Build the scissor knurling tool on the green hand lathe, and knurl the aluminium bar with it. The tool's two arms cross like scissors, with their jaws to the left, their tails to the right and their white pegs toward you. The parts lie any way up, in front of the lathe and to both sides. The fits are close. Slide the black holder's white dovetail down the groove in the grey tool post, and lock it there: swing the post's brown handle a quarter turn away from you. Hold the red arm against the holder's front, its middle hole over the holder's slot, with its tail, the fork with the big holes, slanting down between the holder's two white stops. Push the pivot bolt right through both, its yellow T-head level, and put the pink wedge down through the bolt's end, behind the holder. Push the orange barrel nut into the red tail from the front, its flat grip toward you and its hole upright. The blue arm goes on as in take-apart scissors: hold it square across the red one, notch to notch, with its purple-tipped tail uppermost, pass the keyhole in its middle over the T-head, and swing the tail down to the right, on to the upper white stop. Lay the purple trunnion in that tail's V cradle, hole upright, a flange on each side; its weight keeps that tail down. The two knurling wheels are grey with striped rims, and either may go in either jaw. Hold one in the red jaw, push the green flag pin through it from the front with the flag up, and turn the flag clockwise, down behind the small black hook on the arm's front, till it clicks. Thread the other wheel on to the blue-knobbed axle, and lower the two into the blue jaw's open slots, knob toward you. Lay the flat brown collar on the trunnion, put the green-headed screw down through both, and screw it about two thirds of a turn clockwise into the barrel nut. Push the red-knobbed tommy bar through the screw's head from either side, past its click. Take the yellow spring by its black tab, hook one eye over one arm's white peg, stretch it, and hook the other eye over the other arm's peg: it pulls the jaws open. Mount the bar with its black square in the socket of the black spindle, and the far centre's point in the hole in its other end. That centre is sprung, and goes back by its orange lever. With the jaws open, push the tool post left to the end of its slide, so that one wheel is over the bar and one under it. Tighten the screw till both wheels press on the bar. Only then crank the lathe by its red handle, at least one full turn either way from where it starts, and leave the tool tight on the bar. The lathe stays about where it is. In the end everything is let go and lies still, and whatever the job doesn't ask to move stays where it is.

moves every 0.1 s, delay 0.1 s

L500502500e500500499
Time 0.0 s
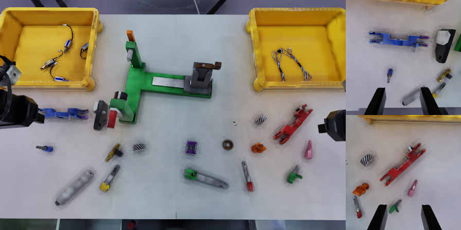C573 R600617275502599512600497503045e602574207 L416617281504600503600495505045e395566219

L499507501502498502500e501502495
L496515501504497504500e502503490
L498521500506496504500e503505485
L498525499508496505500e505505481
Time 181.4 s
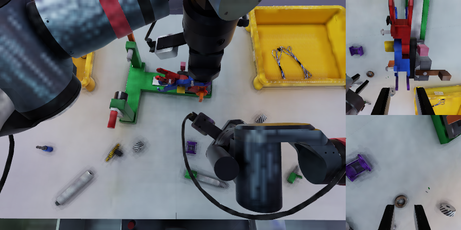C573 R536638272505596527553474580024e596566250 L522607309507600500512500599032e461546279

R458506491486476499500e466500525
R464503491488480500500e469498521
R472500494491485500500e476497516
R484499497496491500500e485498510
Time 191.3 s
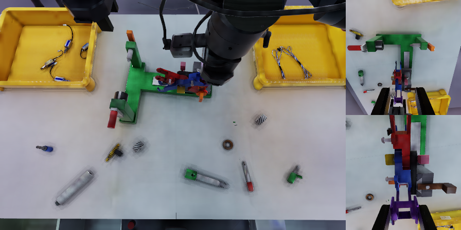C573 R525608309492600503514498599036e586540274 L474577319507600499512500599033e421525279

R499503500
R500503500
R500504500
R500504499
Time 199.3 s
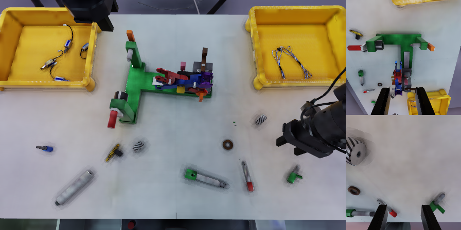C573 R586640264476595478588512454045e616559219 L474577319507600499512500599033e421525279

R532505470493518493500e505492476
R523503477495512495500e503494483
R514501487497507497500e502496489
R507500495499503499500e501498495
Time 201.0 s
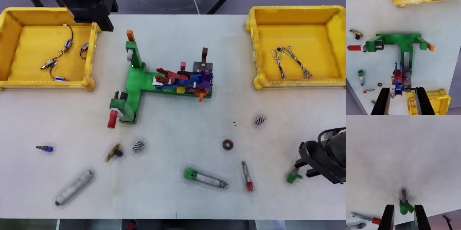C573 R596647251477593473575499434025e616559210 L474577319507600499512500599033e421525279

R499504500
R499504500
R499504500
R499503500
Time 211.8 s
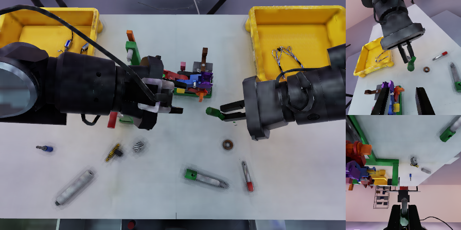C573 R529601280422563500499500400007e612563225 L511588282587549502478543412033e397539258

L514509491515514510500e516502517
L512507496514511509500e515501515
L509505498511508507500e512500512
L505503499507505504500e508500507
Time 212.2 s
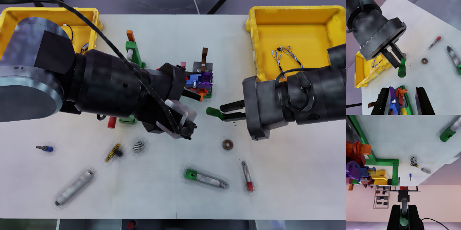C573 R529601280422563500499500400007e612563225 L515591280581559500460554426033e402539263

L503501499503502501500e503500503
L502500499
L502500499
L502500499
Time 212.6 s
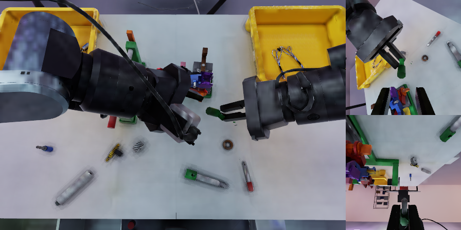C573 R529601280422563500499500400007e612563225 L516592280579561500457556429033e403539265

hold
hold
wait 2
L504502501500500500494
L507504501500501500494
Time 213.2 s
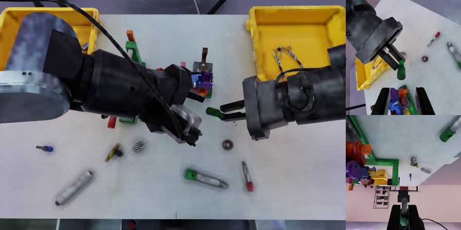C573 R529601280422563500499500400007e612563225 L517592280580561500457556430030e404540265

L508506502
L507506502
L506505501
L505505501
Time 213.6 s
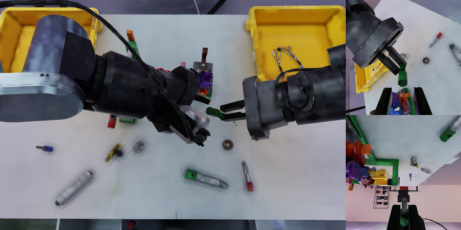C573 R529601280422563500499500400007e612563225 L520593280580560499456557430027e407542267

L504505501
L504505501
L503505501
L503504501
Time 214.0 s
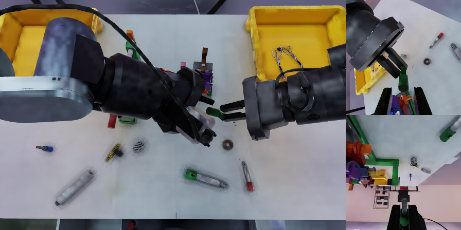C573 R529601280422563500499500400007e612563225 L522595280580560499456557430027e409543267

L502504501
L502504501
L502505501
L501504500
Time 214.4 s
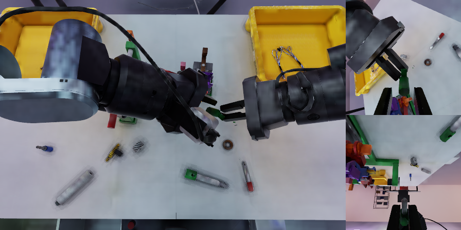C573 R529601280422563500499500400007e612563225 L523595280580560499456557430027e410544268

L501504500
L501504501
L501504501
L501503501
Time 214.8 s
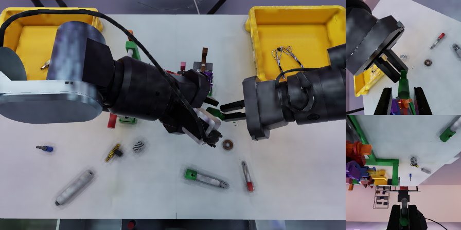C573 R529601280422563500499500400007e612563225 L524596280580560499456557430027e411545268

L501503501
L500504501
L500504501
L501504501
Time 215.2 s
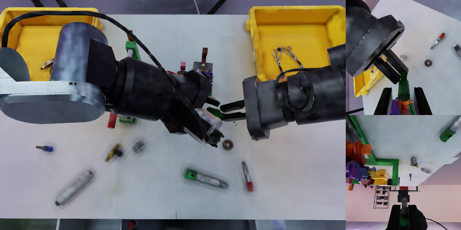C573 R529601280422563500499500400007e612563225 L525597280580560499456557430027e411546268

L501503501
L501503500
L501503500
L500503501
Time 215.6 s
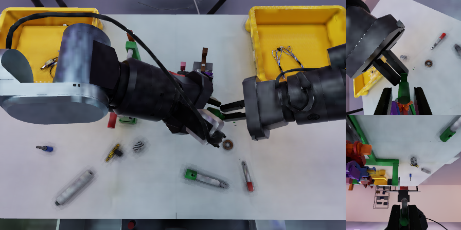C573 R529601280422563500499500400007e612563225 L526597280580560499456557430027e412546269

L499503501
L499502501
L499502501
L499502501
hold
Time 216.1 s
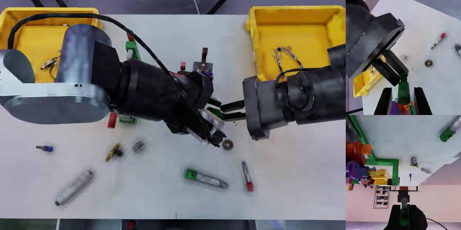C573 R529601280422563500499500400007e612563225 L526598280580561499456557430027e412547269

hold
L499500500500500501473
L500500500500500501473
L500499500501500500485
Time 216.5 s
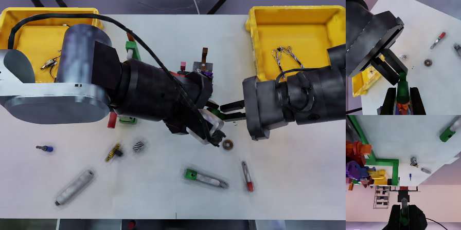C573 R528602280422563500499500400007e612563225 L525598280579561499456556430015e412547269

L500499500501500500485
L500499499500500500485
hold
hold
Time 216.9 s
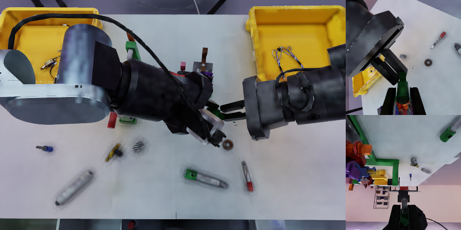C573 R529601280422563500499500400007e612563225 L525598280579561499456556430015e412547269

hold
hold
R500500500500500500516
R500500500500500500516
R500500500500500500511
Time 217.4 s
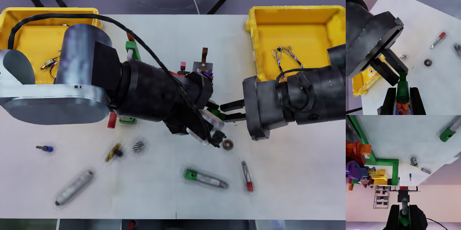C573 R528601280422563500499500400015e612563225 L525598280579561499456556430015e412547269

hold
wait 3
R511491500
R522482500
R516489500
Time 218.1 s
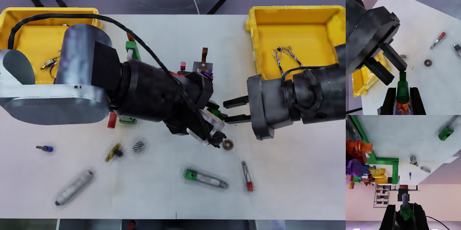C573 R531599280422562500499499400021e613562224 L526598280579561499456556430015e412547269

R505498500
hold
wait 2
L499500501500500499490e498499499
L496498501498498495490e493497496
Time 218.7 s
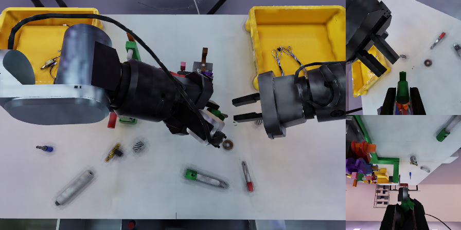C573 R534597280422562500499500400021e615560223 L526598280579561499456556430015e412546268

L491496502495495492490e485494492
L485494506494492489490e480491489
L481491511495488487490e477489486
L475492517495485487490e476488484
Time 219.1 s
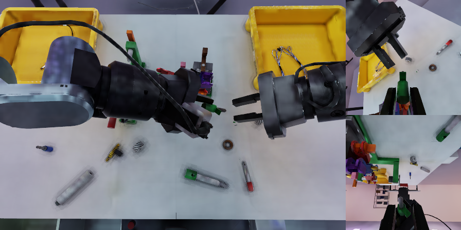C573 R534597280422562500499500400021e615560223 L521594284588546506475557422016e405543264

L471492522497484488490e478488484
L469494525498483491490e481489485
L472496520499486494490e485490488
L481498512500491497490e491493493
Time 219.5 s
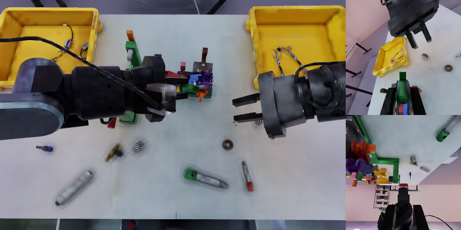C573 R534597280422563500499500400021e615560223 L509591293591534526503556417016e398539259

L493500504500496499490e497497497
hold
L501499498
L501498498
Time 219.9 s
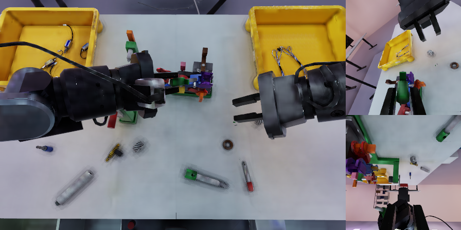C573 R534597280422563500499500400021e615560223 L507591295590533529506556418016e396538258

L501499499
hold
hold
L501500500500500499490e500502500
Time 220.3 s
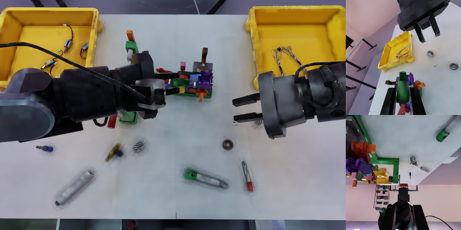C573 R534597280422563500499500400021e615560223 L507591294590533529506556418016e396538258

L503499502500498497490e502505500
L506499504499496494490e504511501
L509500506498494490490e507516501
L510501507497491488490e509520501
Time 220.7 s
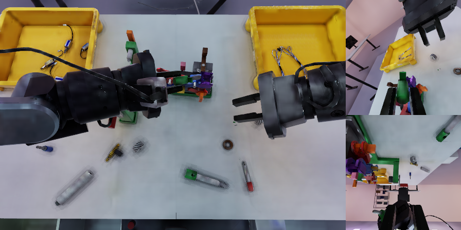C573 R534597280422563500499500400021e615560223 L509590296591524534516555418016e398542258

L509502507496489487490e511523500
L508503509496488486490e512527498
L505505510496486485490e514529496
L502507509496484484490e516531494
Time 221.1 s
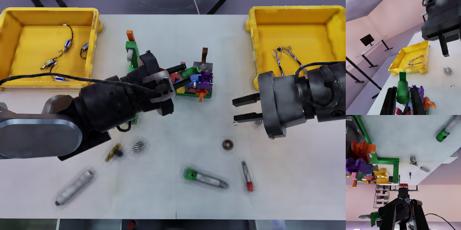C573 R534597280422563500499500400021e615560223 L512589300587510548538547420015e402550257

L499510507495483485490e517532492
L495512506495482486490e518531490
L491513504495481487490e519530488
L489516500495480488490e520529486
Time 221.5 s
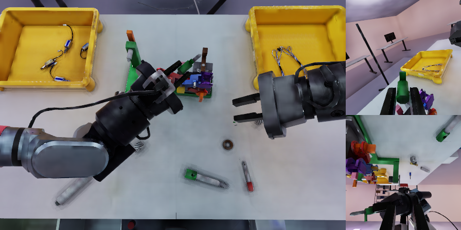C573 R534597280422563500499500400021e615560223 L510593304572495570567531433015e409563254

L487517497495480489490e521528485
L486517494495482490490e520525484
L485516492496483492490e518522484
L485516490496484493490e517519485
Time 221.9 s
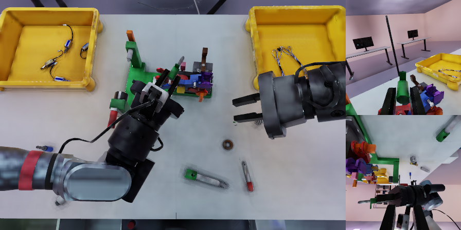C573 R534597280422563500499500400021e615560223 L502600304544492589589515457015e417574248

L487514489497486495490e515516487
L489511490498489496490e513512489
L492508492498492497490e509509491
L496504494499495498490e506505494
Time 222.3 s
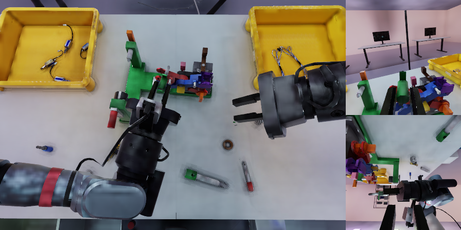C573 R534597280422563500499500400021e615560223 L498604300529493596596509472015e422579244

L499501497e503503497
hold
hold
hold
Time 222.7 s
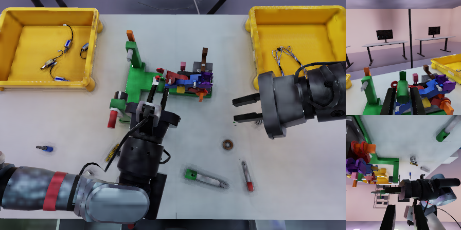C573 R534597280422563500499500400021e615560223 L497605299526494596596508475016e423580242

hold
hold
hold
L496511497498496498490e505505494
L487531489494489495490e516513483
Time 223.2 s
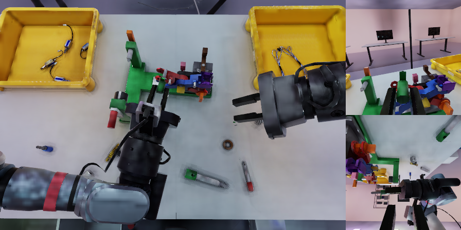C573 R534597280422563500499500400021e615560223 L497606299524494597597507476016e424581242

L485535485494487495490e519514480
L494518490497494498490e511508489
L500504497
hold
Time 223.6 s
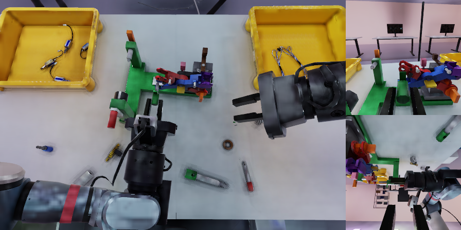C573 R534597280422563500499500400021e615560223 L493615295512498599599501488015e429585237

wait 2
R502504500502498498500e500500501
R506516501505495493500e499500505
R513531503508490486500e498500510
R521542504511485481500e497500515
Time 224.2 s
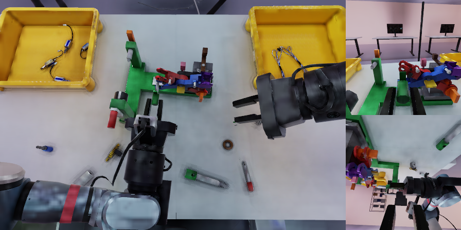C573 R536602280427569499506505400021e615559225 L493615295512498599599501488016e429585237

R530548506512481477500e496500517
R538549508512478473500e495499519
R543545511511476472500e495498520
R547538513510476473500e495498519
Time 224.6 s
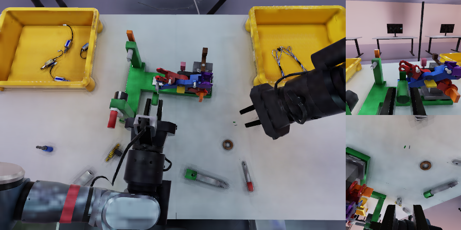C573 R551622283458591496539514409021e613559231 L492615295512498599599501488016e429584237

R547529514508477474500e495497516
R543520514506480477500e496497515
R533512512504485482500e497497511
R520506508502492489500e498499507
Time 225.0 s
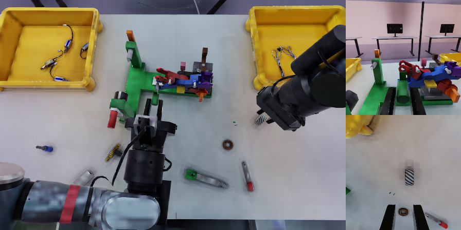C573 R570634288494600499569503428021e612558238 L493615295512498599599501488016e429584237

R507501504501497496500e499500503
hold
hold
hold
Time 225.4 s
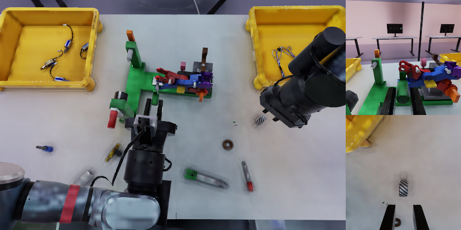C573 R574635290500600500572499431021e611558239 L493615295513498599599501488016e429584237

hold
R498504499500500500510
R497508499500500500510
R498510499500500500505
R499509499
R499508498
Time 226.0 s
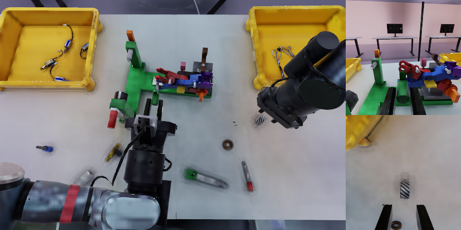C573 R573637290501600500573500431031e610559239 L493615295513498599599501488016e429584237

R499507498
R500507498
R500507499
R501506499
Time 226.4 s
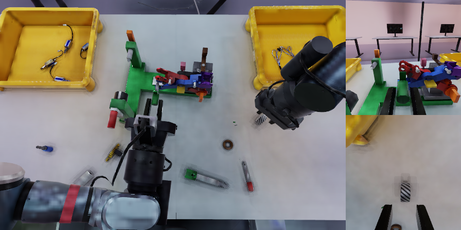C573 R572640289501600500573500431031e609561239 L493615295513498599599501488016e429584237

R500505499
R500505499
R500505498
R501504499
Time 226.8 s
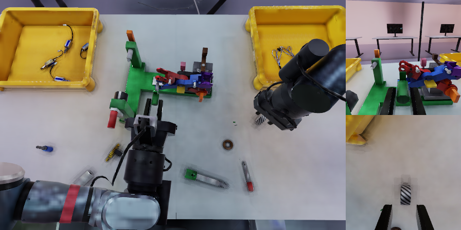C573 R572642289501600500573500431031e609561239 L493615295513498599599501488016e429584237

R501504499
R500504499
R500504499
R500504499
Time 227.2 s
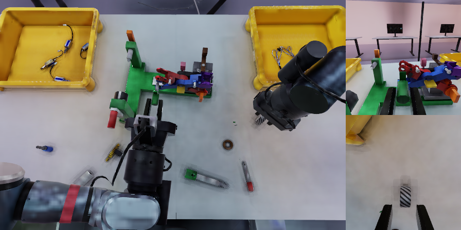C573 R572643289501600500573500431031e608562239 L493615295513498599599501488016e429584237

R500503499
R500503499
R501504499
R501504499
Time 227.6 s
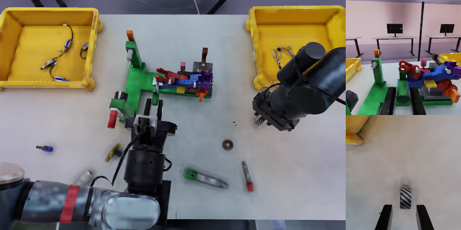C573 R572644289501600500573500431031e608562239 L493615295513498599599501487016e429584237

R500504498
R500504499
R500503499
R501502499
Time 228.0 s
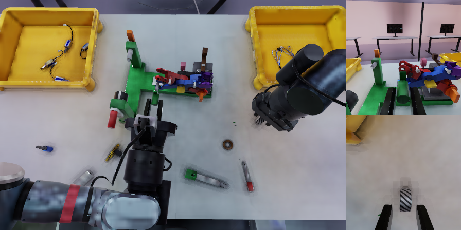C573 R572645289501600500573500431031e608563239 L493615295513498599599501487016e429584237

hold
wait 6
R500500500500500500469
R500500500500500500469
R500500500500500500484
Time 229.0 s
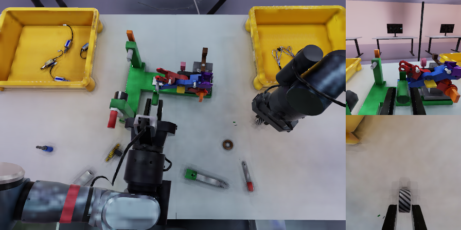C573 R572645289501600500573500431017e608563239 L493615295513498599599501487016e429584237

R500500500500500500484
R500500500500500500484
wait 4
R488489507501500502490e499498506
R459460523505499506490e496492520
R429424535511495510490e492483535
R417402530514492511490e489476543
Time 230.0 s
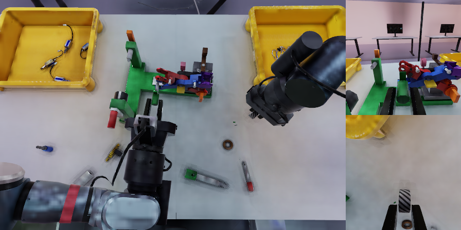C573 R561634294495600504573507432017e606560244 L493615295513498599599501487016e429584237

R426400513513490508490e487472542
R445416500511490505490e488472535
R469447496508493502490e492480522
R489479498504497500490e497491509
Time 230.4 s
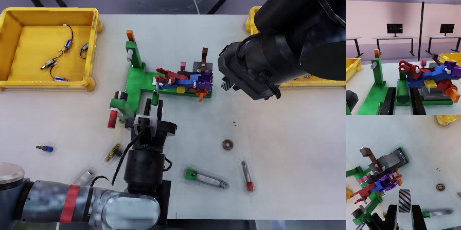C573 R534598298483597519578525443017e602551258 L493615295513498599599501487016e429584237

R498496499
hold
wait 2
R497499501500502501490e499500501
R491501505498507504490e495503503
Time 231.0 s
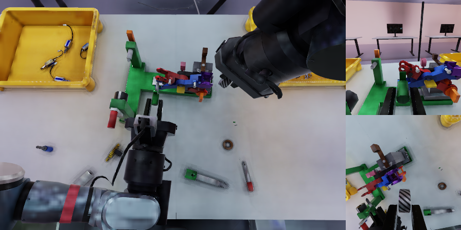C573 R533596298483596520579526444017e601549261 L493615295513498599599501487016e429584237

R483503510495514508490e489508505
R475504514493520511490e484511506
R469505516491523514490e479513508
R465506516489526515490e476514508
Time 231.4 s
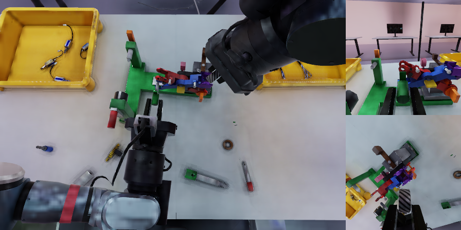C573 R525597302475595517559529425017e596552262 L493615295513498599599501487016e429584237

R463507515486528514490e473514508
R461506514485527514490e472512508
R463506512485526513490e473511507
R467506510486523511490e475510505
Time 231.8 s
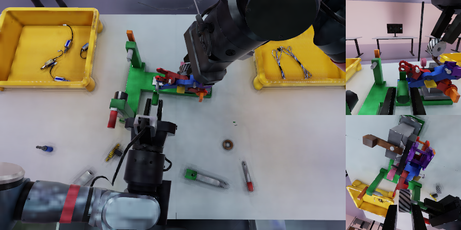C573 R508601309460591511511516402017e584558266 L493615295513498599599501487016e429584237

R471505507488519509490e478508504
R477504505490514506490e483505503
R486502503494508504490e489503502
R494500501498503502490e496501500
